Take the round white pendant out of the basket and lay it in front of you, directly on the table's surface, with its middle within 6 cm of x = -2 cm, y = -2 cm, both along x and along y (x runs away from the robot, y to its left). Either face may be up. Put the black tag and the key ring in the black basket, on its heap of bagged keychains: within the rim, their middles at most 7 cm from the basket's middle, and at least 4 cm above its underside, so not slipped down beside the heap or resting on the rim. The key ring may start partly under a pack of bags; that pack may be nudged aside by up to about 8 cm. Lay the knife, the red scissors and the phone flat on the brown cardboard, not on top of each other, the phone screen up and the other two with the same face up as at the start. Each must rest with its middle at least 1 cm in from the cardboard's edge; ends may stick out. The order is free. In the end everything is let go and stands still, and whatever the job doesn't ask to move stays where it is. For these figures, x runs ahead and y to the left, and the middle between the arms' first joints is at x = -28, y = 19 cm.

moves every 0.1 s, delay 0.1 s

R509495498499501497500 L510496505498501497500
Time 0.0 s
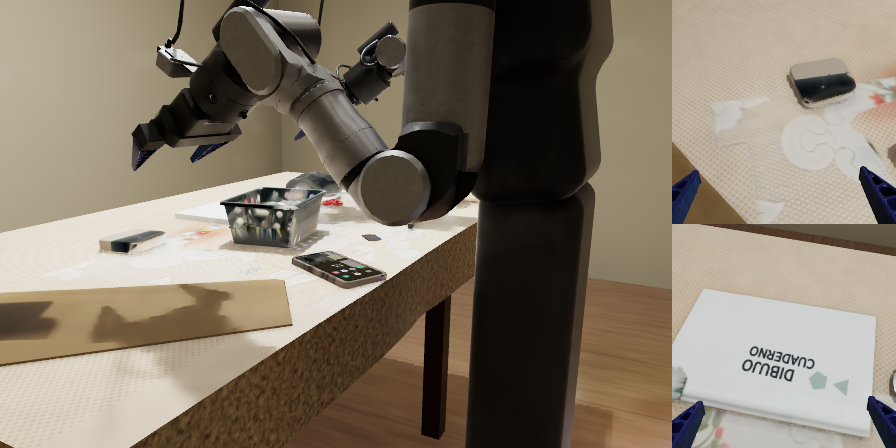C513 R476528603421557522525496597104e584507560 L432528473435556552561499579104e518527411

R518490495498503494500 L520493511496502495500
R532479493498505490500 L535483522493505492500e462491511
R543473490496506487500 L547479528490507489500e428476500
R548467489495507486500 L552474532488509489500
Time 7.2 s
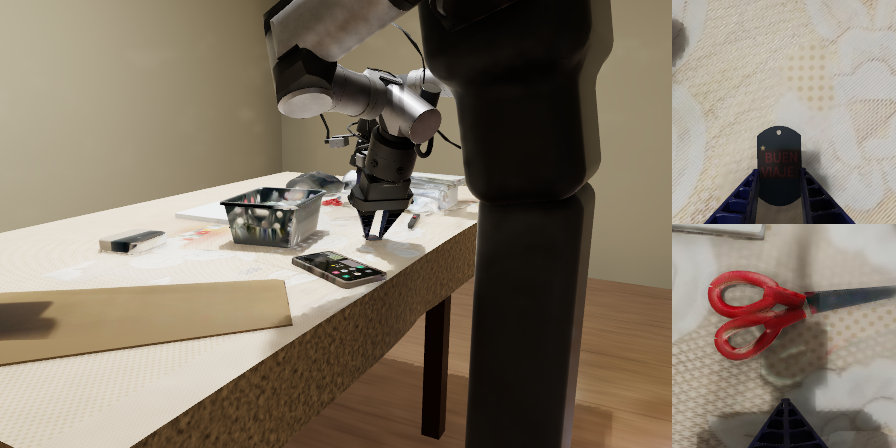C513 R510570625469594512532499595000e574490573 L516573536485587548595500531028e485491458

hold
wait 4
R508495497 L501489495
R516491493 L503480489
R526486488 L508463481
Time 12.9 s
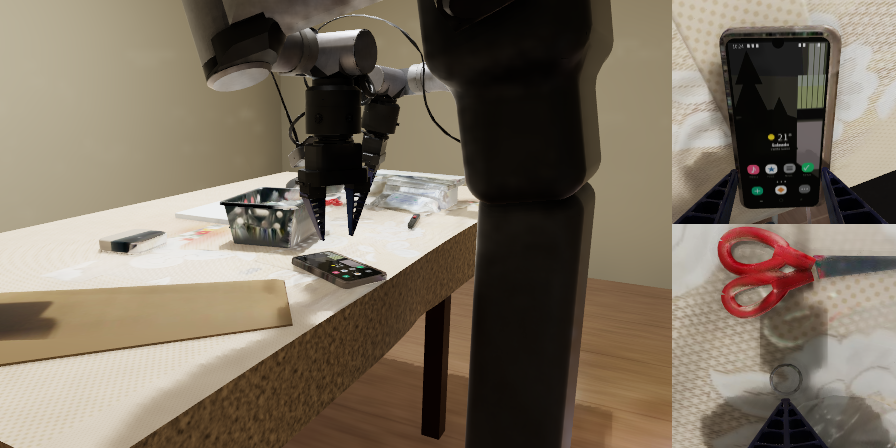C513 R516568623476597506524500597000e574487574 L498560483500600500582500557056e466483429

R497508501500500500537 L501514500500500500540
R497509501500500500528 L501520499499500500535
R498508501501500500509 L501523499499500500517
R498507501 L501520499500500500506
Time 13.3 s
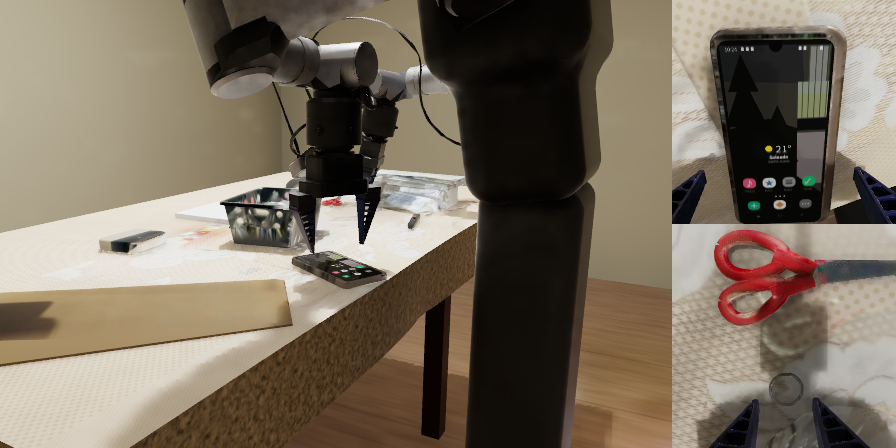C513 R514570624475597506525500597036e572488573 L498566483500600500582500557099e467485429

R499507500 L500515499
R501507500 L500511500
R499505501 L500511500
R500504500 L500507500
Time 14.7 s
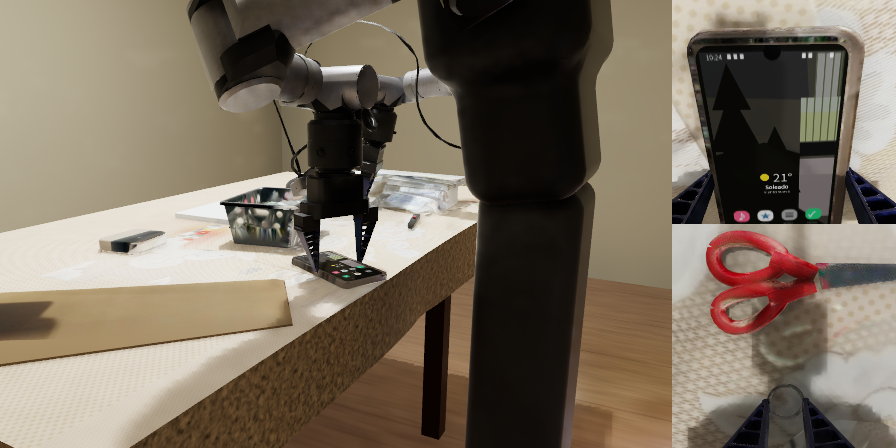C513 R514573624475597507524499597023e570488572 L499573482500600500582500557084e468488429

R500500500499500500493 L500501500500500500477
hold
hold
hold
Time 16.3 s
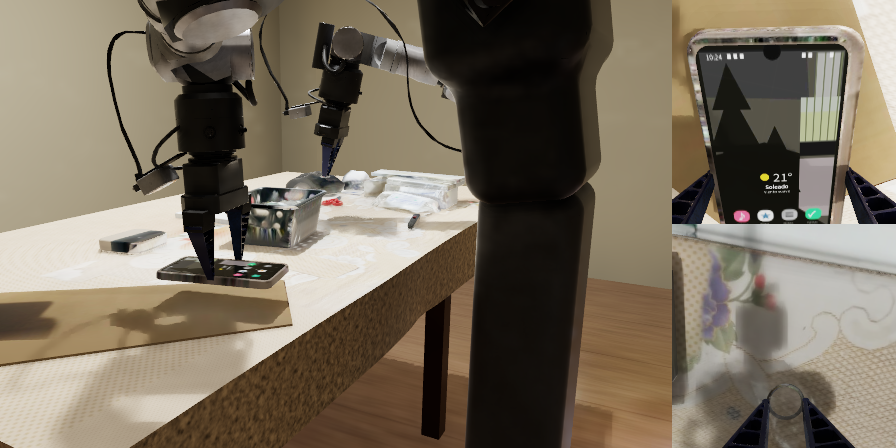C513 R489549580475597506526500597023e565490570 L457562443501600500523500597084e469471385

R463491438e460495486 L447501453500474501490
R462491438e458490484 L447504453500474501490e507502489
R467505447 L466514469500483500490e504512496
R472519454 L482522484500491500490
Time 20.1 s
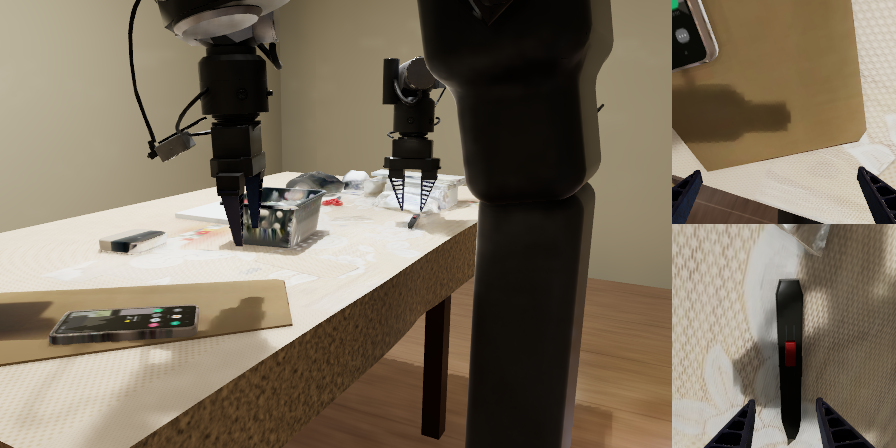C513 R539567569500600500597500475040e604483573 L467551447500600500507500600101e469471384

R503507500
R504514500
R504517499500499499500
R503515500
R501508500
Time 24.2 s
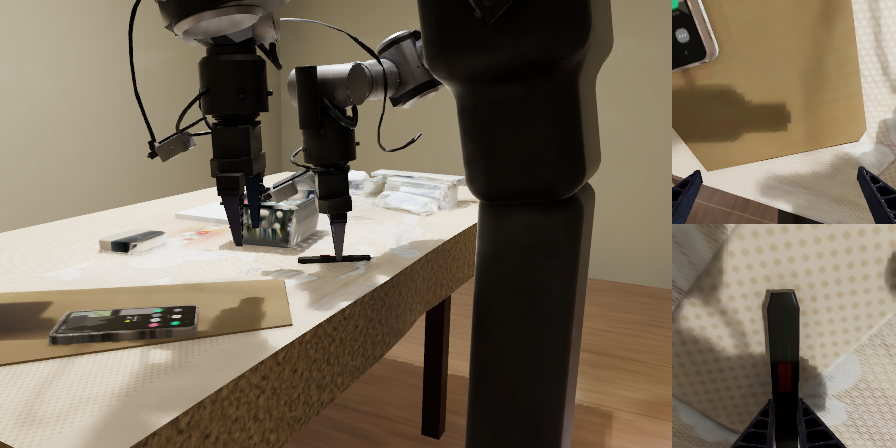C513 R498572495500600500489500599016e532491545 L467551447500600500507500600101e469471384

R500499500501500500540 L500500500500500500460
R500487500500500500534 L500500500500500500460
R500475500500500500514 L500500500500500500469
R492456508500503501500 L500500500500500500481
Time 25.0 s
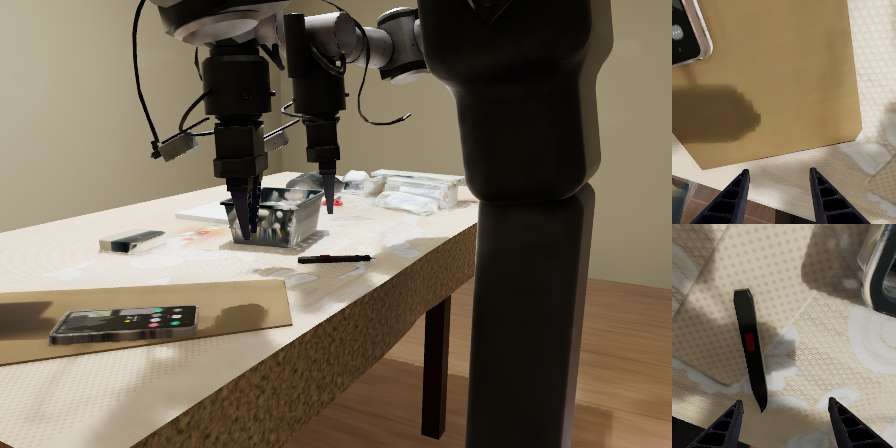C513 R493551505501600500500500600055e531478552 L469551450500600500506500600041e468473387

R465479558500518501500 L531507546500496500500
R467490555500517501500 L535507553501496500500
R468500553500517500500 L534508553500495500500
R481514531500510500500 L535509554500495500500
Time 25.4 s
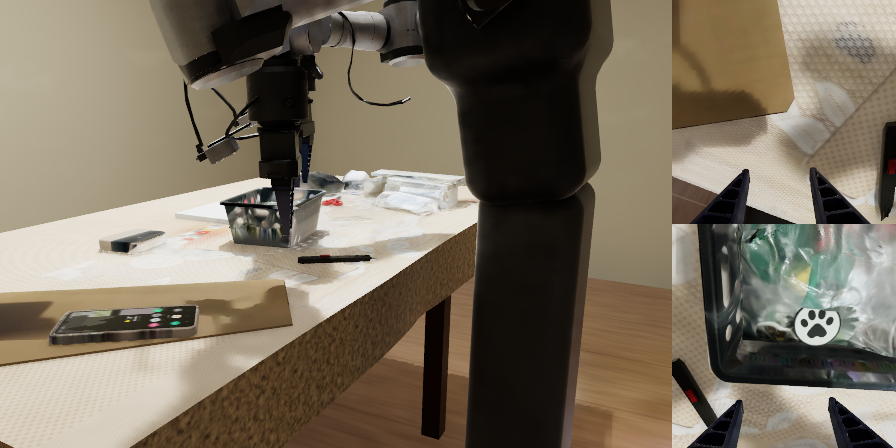C513 R479545528500600500523500597055e532471557 L481554469500600500499500600041e466483406

R492521511500505500500 L534509554500495500500
R501516499e499502498 L531516549500495500500e509506556
R502506500e500497501 L528522545499495500500e513505550
L515525525
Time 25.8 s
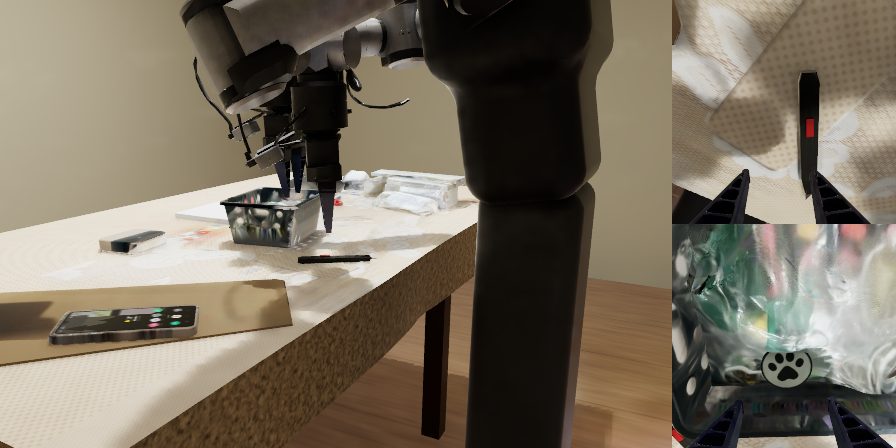C513 R476551534501600500530500595055e531472555 L495559490500600501491499600041e469489428

L506524509
L499515499
L500505499
hold
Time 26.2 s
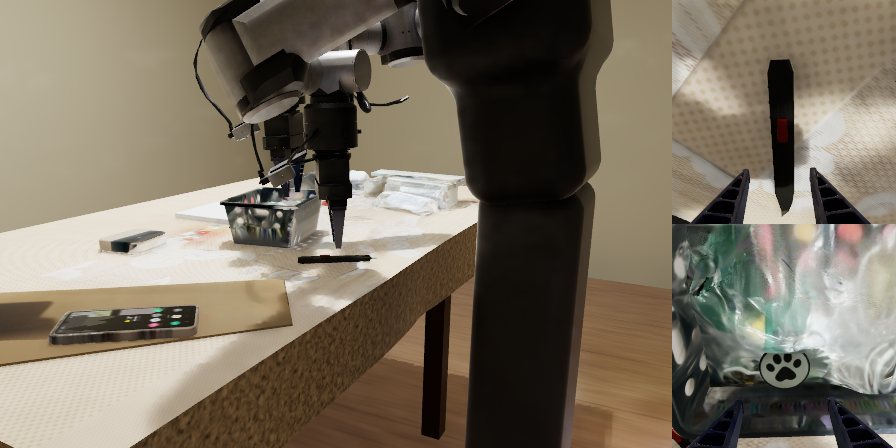C513 R476551534501600500530500595055e531472555 L498566495500600500490500599041e472492435

hold
R499510500 L502507502
R498520501 L504514503
R500521502 L504517500
R501515502 L501515499
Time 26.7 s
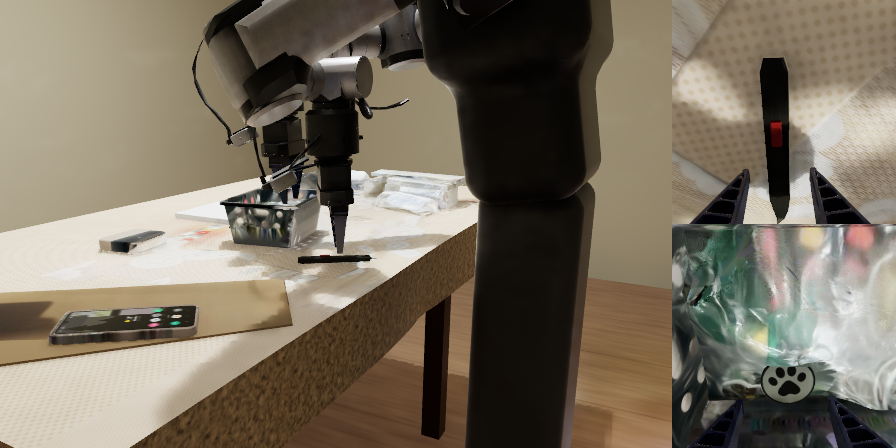C513 R475555534500600500530500596055e531474554 L499570496500600500490500599041e473493435

R500511501 L500509499
R501511501 L500503500
R501507500
R502503500
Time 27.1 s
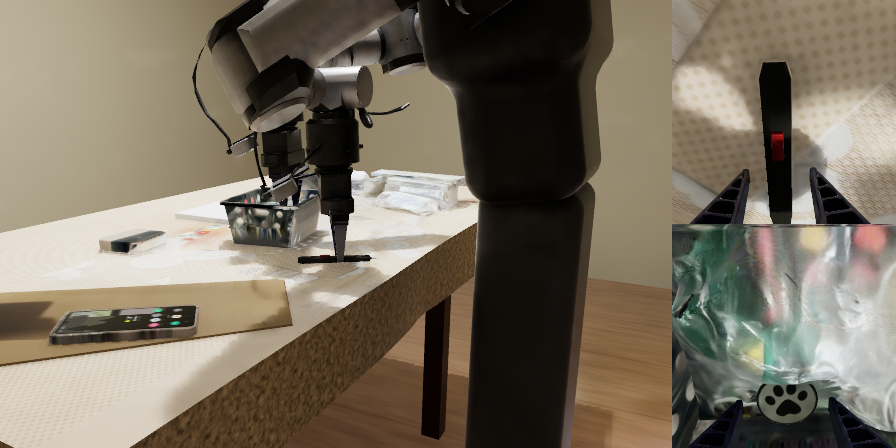C513 R475559534500600500530500595055e530476553 L499573495500600500490500599041e474495435

hold
hold
R501502501
R501502501
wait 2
R501501501500500500475 L500501500500499500460
R500501501500500500475 L500501500500499500460
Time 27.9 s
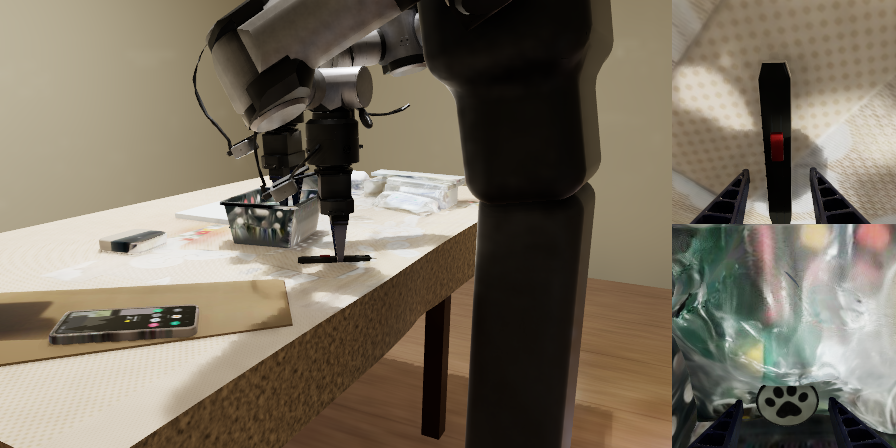C513 R475560534500600500530500595051e531476553 L499573495500600500489500599034e474495435

R501501500500500500483 L500501499500500500473
R500501500500500500493 L500500500500500500485
R500501500500500500493 L500500500500500500485
R500500500500500500493 L500500500500500500485
L499489499
L498477498
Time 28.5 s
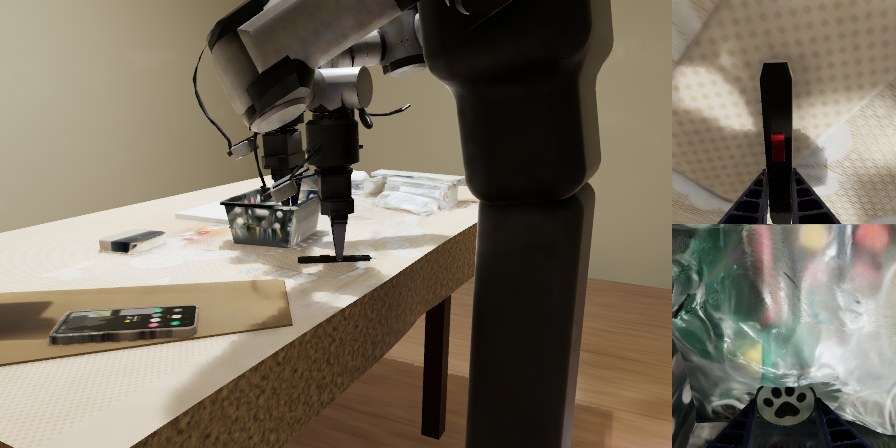C513 R475560534500600500530500595038e531476554 L499572495500600499489501599016e473494434

R501488500 L479471487
R501475500 L461473476501499500490
R518468502500502501490 L447485467
R536469503500504502490 L447495465
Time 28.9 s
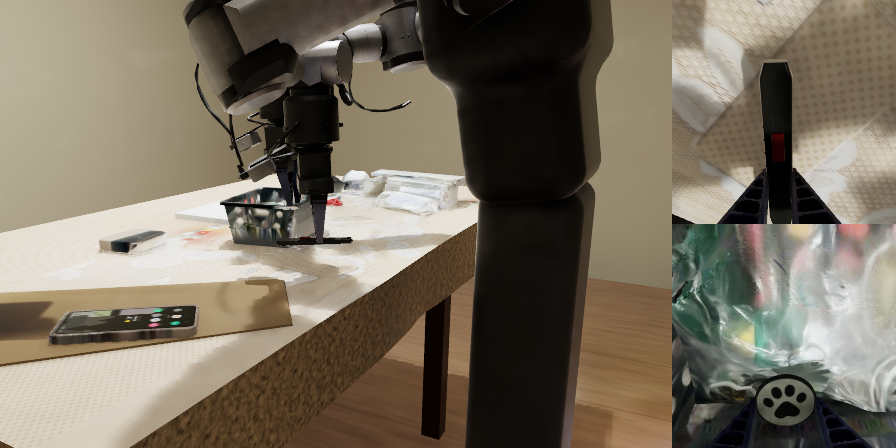C513 R477555535501600501531499595038e533474556 L488563488500600500489500599016e468488426

R555493506500505501490 L445500462500498500490
R561512505499505500490 L444499463500497500490
R565522506499506499490 L443500462500497500490
R564523506499506500490 L443500462
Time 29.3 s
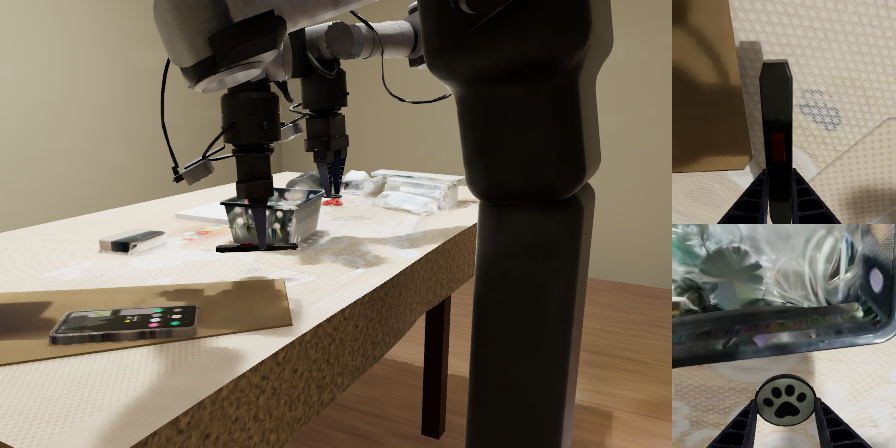C513 R499554538500600501541499591038e549473570 L466562473500600500488500599016e465482409

R561527505499505500490 L443500462500497500490
R556531505500505500490 L443499463500496500490
R533529501 L445503464500497500490e503500488
R513527498 L447508465e503505495
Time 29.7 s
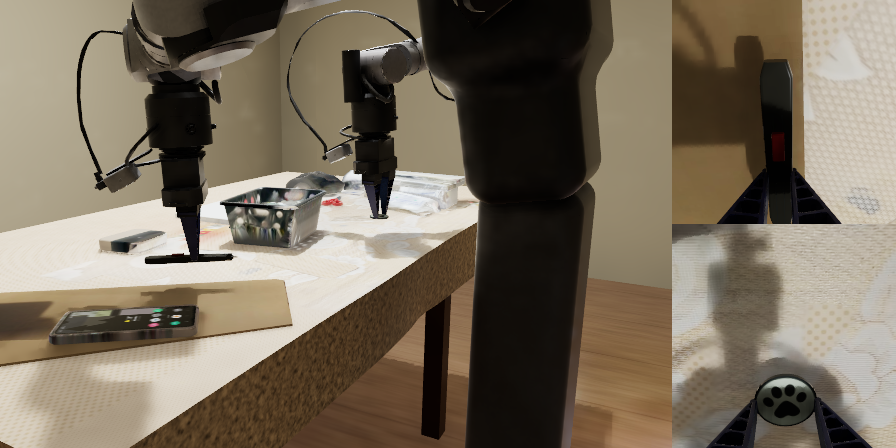C513 R521565542500600501548499588038e567475577 L443562458500600500486500599016e465478400

R500519498e502516496 L469517477500497499490
R500514500e502513496 L487523491500497500490
R498505499 L499520500
R497500500 L500514498
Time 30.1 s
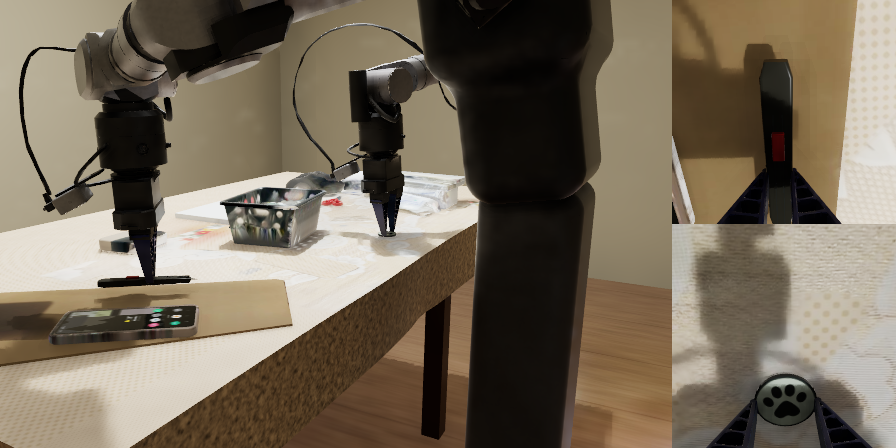C513 R524573541501600501548499588038e570480576 L432569450500600501484499599016e466481400

R497498500 L500507499
R497498500 L501503499
R497498500
R497498500
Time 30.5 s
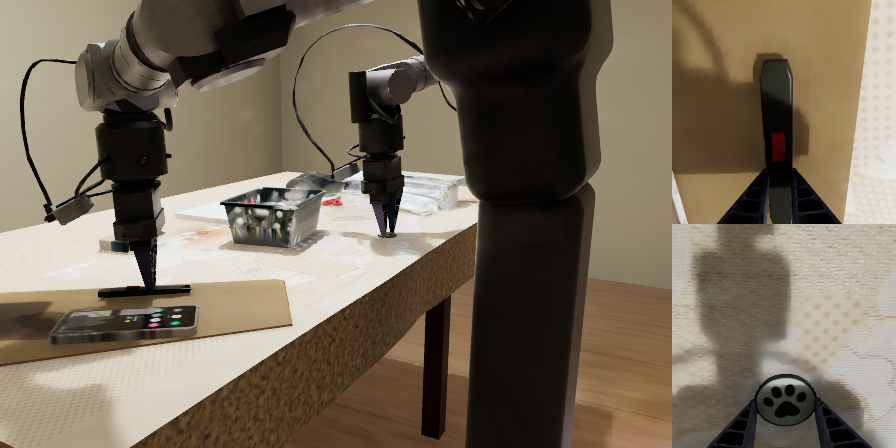C513 R523573541501600501548499588038e570480576 L432572450500600500484500599016e466482400

R498499500
R498499499
hold
R499499500500500500535 L500499500500500500528
R500499500500500500535 L500499500500500500528
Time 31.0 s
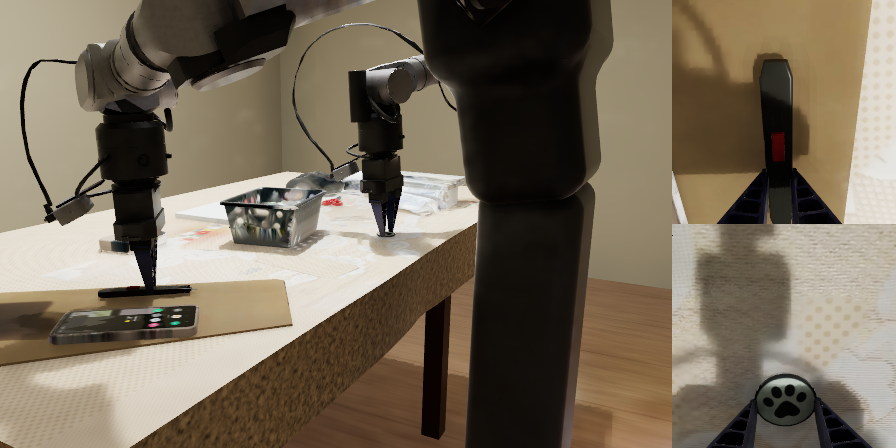C513 R523573541500600500548499588042e570480576 L432572450500600500484500599018e466482400

R499486500500500500525 L500487500500500500523
R499474501500501500506 L500475500500500500506
R490466521503510505500 L494458492
R484464540505518508500 L490448482
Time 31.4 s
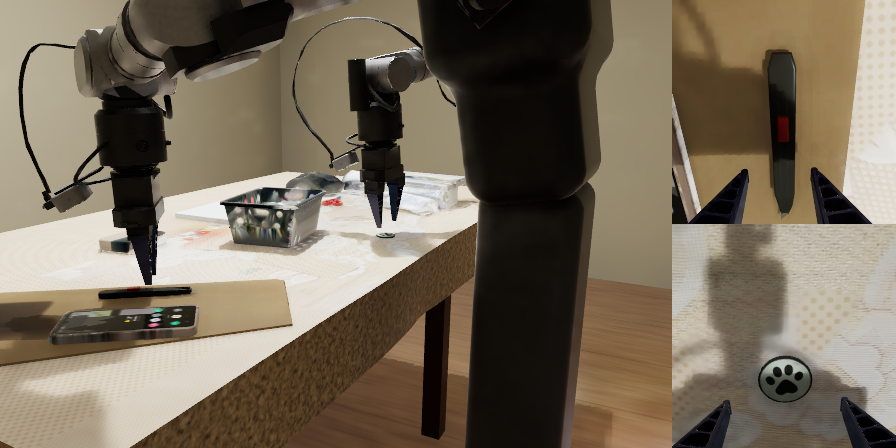C513 R522566543500600501551499586071e571476577 L432565449500600500484500599042e466479398

R478477556508525510500 L481454464
R474491562510529511500 L478466453
R477500567511531509500 L476475443
R477501567512530508500 L475478442e508489480
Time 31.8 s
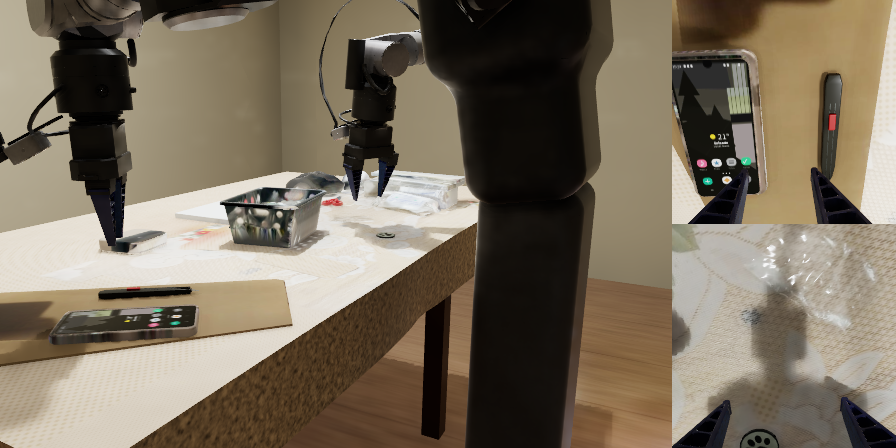C513 R513558565488598515579500562071e575470580 L425549433500600500485500599042e467469388

R477501567513530506500e487515495 L475480443e506492485
R477500566513531505500e478519492 L476481446
R477501566514532503500 L482486460
R478500567515531502500 L488490472
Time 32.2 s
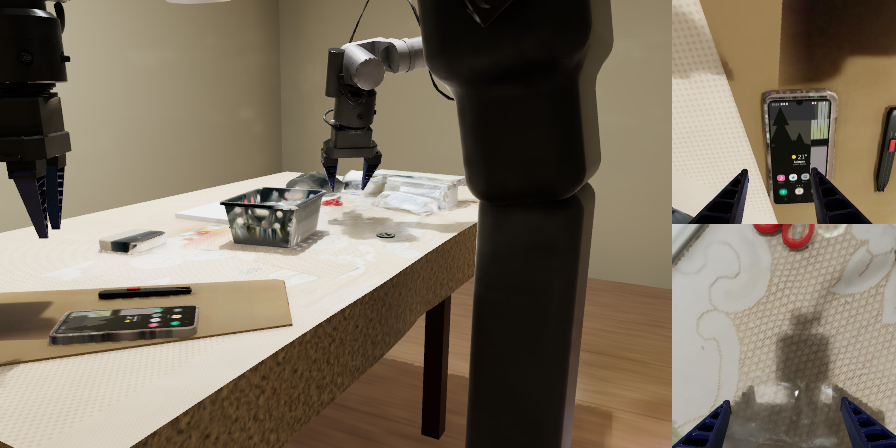C513 R503558592491592539598500522071e569475577 L415541411500600500485500599042e469465382

R479506563514529500500 L495495489
R484513557512526499500 L498497497
R491510535507517499500
R500513517504508499500
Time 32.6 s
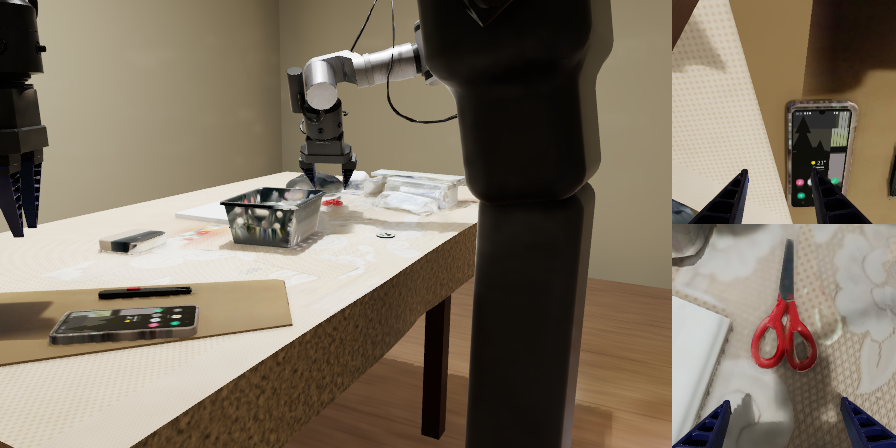C513 R494561615508584554599500485071e550480568 L413539406500600500484500599042e470463381

R501520509502503499500
R502516503
R504505503
R502500502
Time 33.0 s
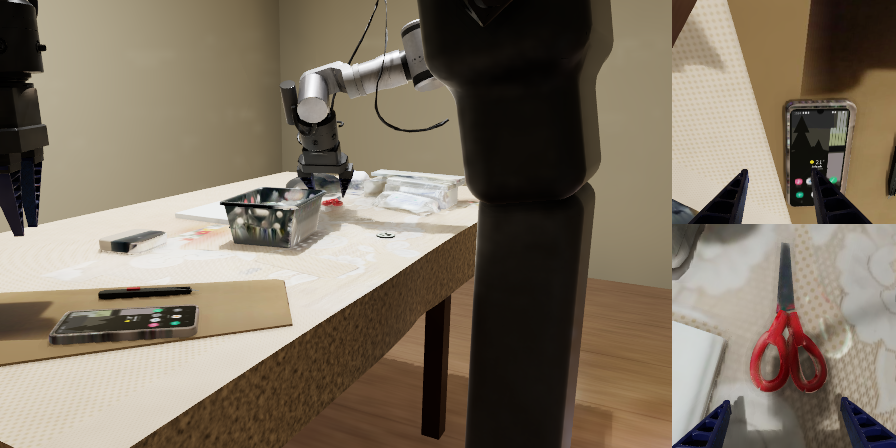C513 R493566618511582556598500480071e544483563 L413539406500600500484500599042e470463381

R502500502
R501500502
hold
hold
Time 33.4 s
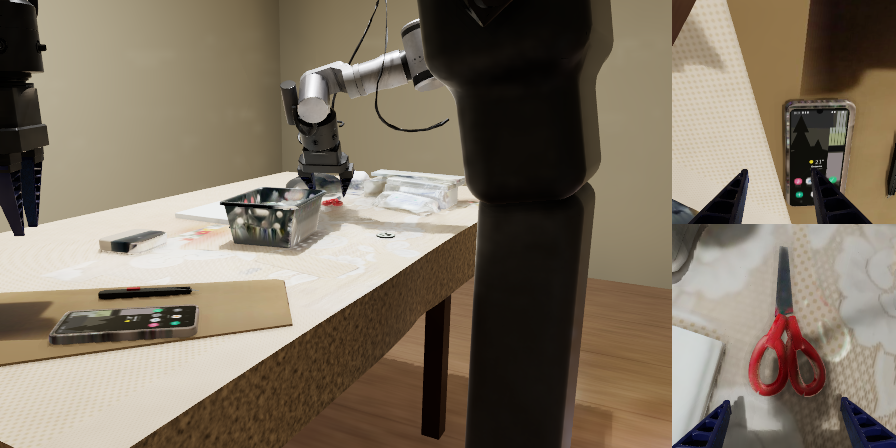C513 R494566618511582556598500480071e544483563 L413539406500600500484500599042e469463381

hold
hold
R501507505
R503514510
R506516511
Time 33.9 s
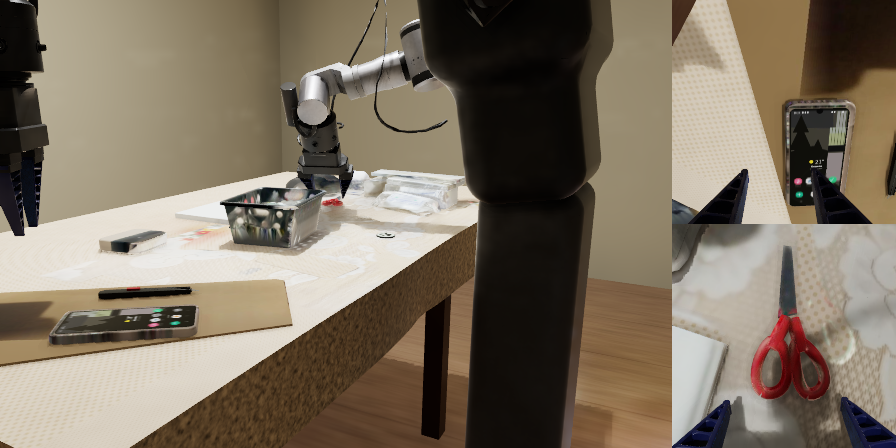C513 R493568620511582556598500481071e543484562 L413539406500600500484500599042e469463381

R505514510
R503507506
R502501502
hold
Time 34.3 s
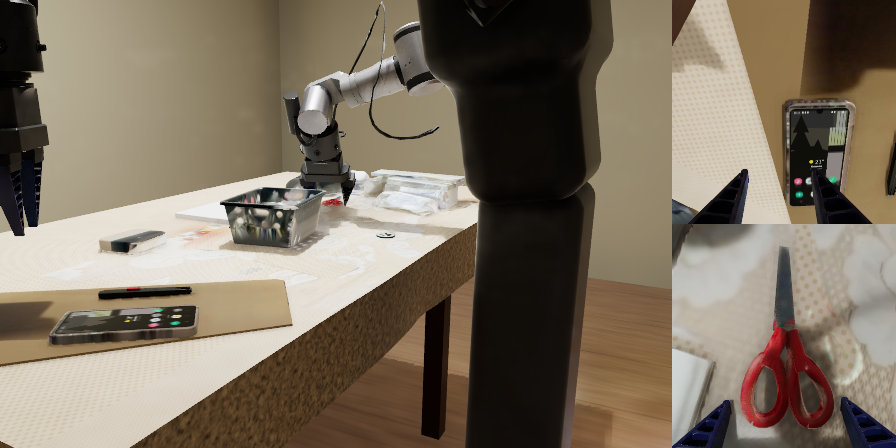C513 R495573623511582556598500481071e540485558 L413539406500600500484500599042e469463381

hold
hold
R500501500500500500472
R500501500500500500472
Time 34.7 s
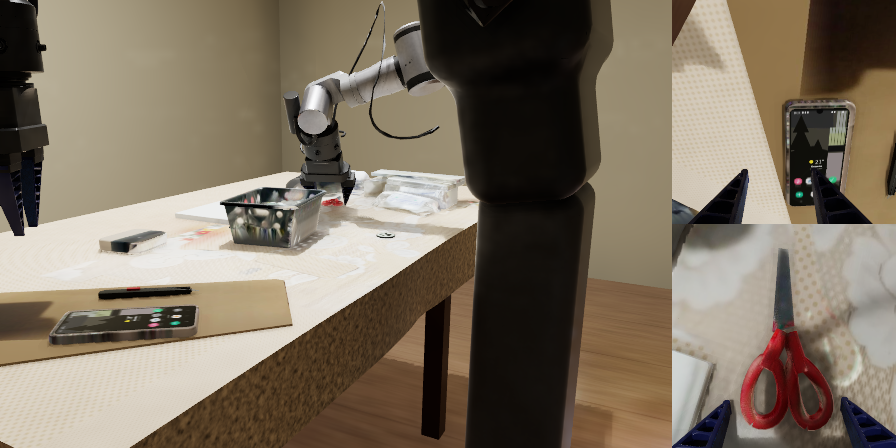C513 R495572623511582556598500481066e540485558 L413539406500600500484500599042e469463381

R500501500500500500483
R500501500500500500486
R500501500500500500486
R500501500500500500486
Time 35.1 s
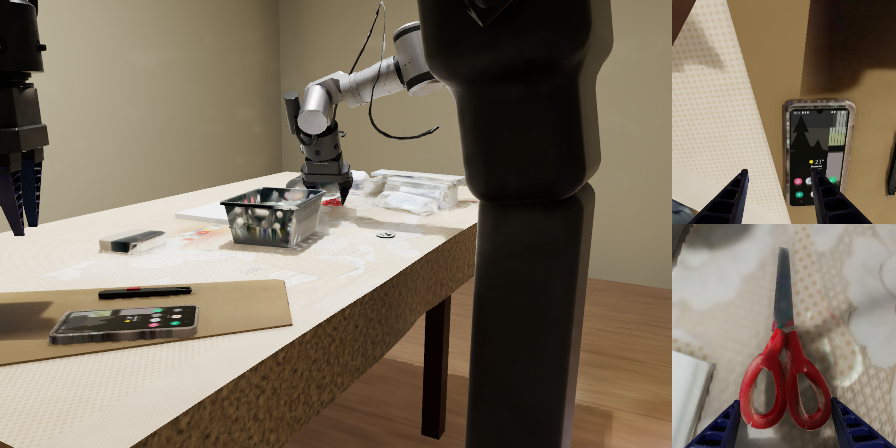C513 R495572623511582556598500480058e540485558 L413539406500600500484500599042e469463381

hold
R500488499
R500476499
R499455499
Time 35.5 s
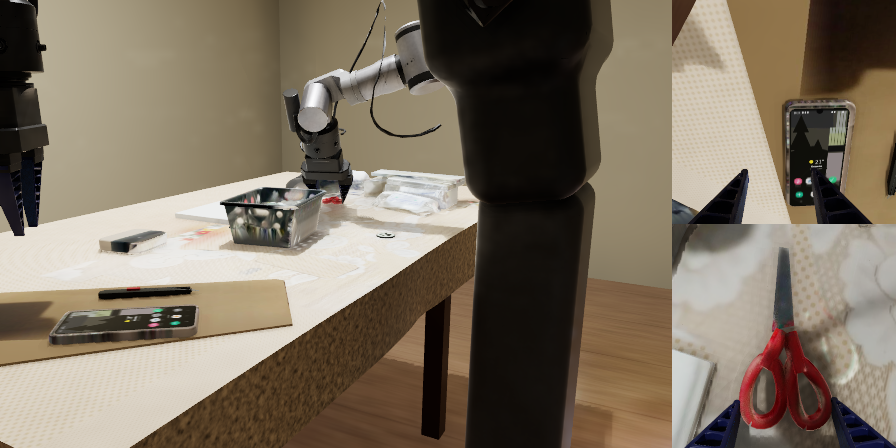C513 R495569623512582556598500480058e542484561 L413539406500600500484500599042e469463381

R498442496499498500490
R492442478500489501490
R488452458500481501490
R487477439500473500490
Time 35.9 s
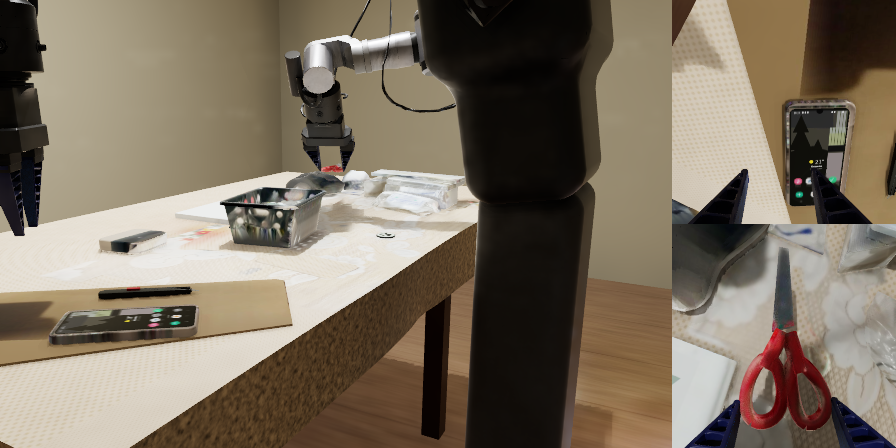C513 R494548618507582557599499488058e551475571 L413539406500600500484500599042e469463381

R488493434500470501490
R490503428499468500490
R491502430500469500490e512508502
R490502430500469500490e506510499
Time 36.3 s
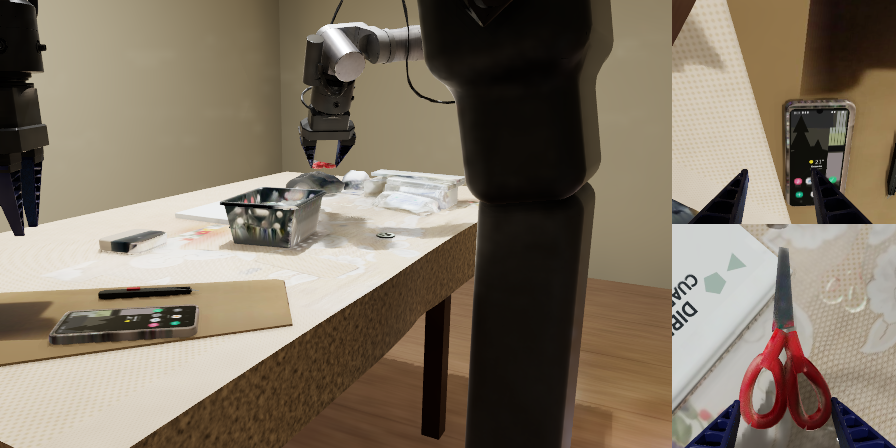C513 R489545591483582555595500530058e560473575 L413539406500600500484500599042e469463381

R491502430500470500490
R490502430500469500490
R491503429500469499490
R491502430500470500490
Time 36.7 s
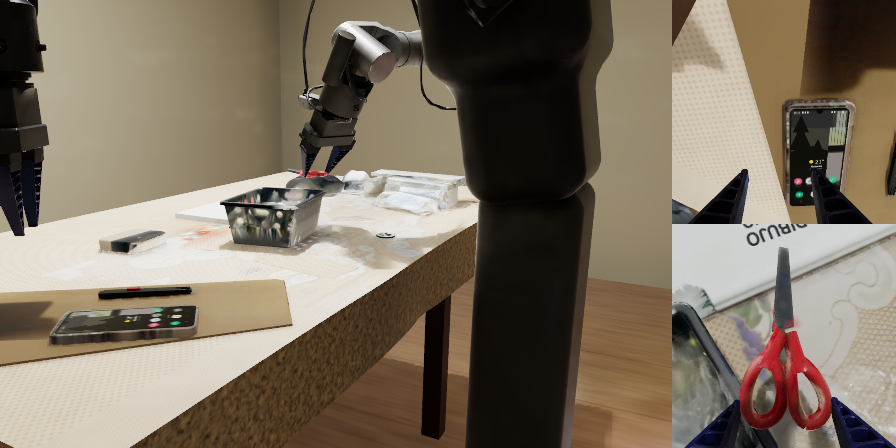C513 R485546563461582542574500568058e560476574 L413539406500600500484500599042e469463381

R489500430500470500490
R490501430500470500490
R489500431500470501490e484514487
R491501431500469500490e483514485
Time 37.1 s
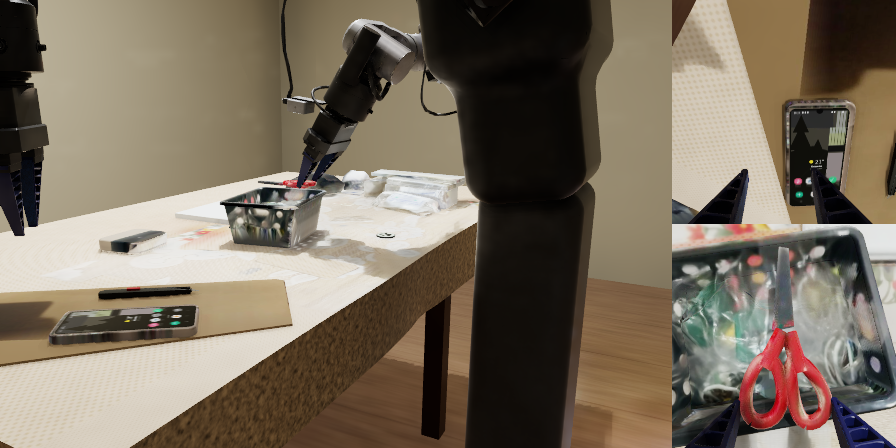C513 R481547534447582522538499593058e554480570 L413539406500600500484500599042e469463381

R491501431499470500490
R491501431500471500490
R491501432500471500490
R490501433500471500490
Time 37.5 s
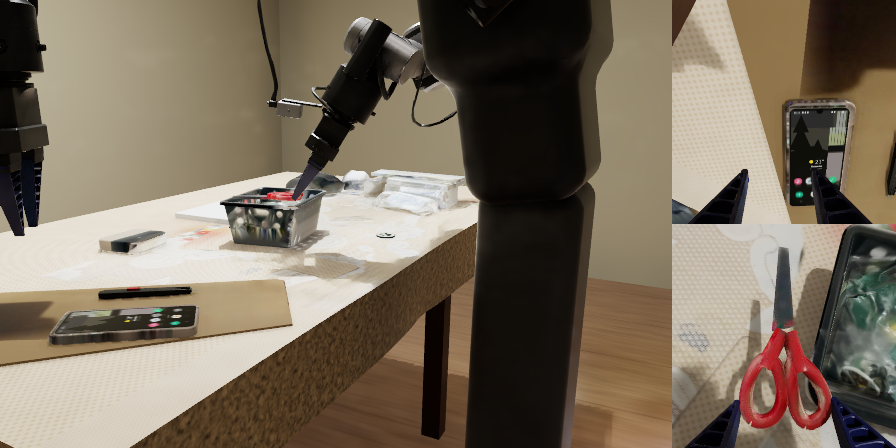C513 R478547505443582497494500600058e545484563 L413539406500600500484500599042e469463381

R489501435500471501490e476506475
R490503434500471501490e476507472
R490504434500472500490
R490522446501477500490
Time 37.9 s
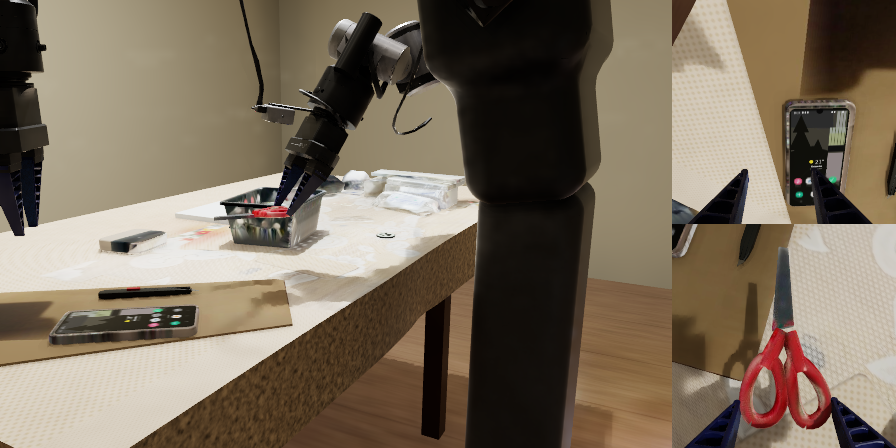C513 R475548476450582472452500588058e535486553 L413539406500600500484500599042e469463381

R491539459501482500490
R497548482501491499490
R499544497e509525489
R500532504e510520494
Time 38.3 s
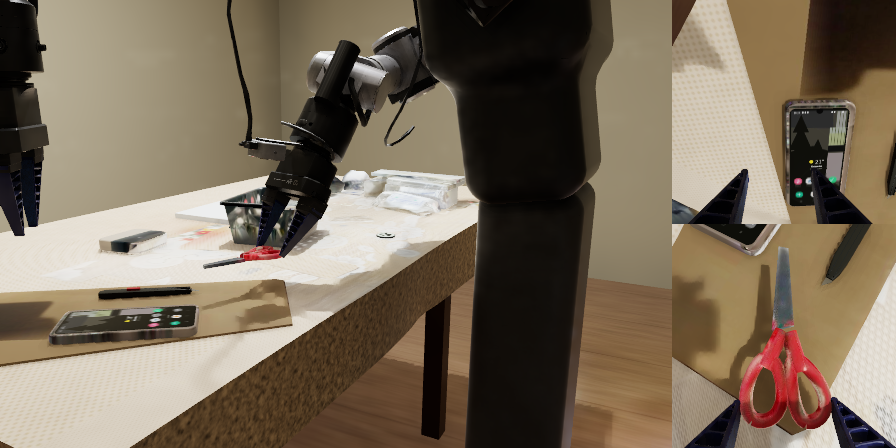C513 R472562462456582462434499575058e530490543 L413539406500600500484500599042e469463381

R501520501
R499513501
R501513501
R500508501
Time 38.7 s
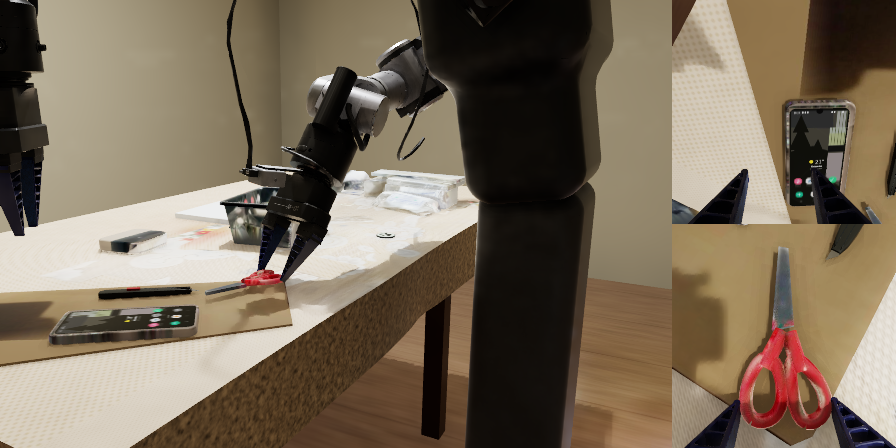C513 R472570462457582463434500575058e533495541 L413539406500600500484500599042e469463381

R500503501
hold
hold
R500500501500500500528
